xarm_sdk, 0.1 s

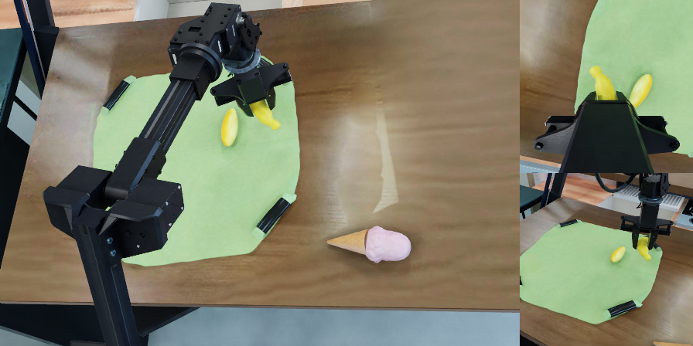R 398 -70 55, -1 1 -100, -37 93 1, 23. Camera -9 -261 730, 40 23 -89, 11 -97 -21
arm.set_servo_cartesian([398.0, -69.8, 55.3, 179.4, -0.6, -158.1])
arm.set_gripper_position(345)

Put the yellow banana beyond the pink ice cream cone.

arm.set_servo_cartesian([398.7, -69.9, 60.2, 180.0, 0.5, -158.1])
arm.set_gripper_position(269)
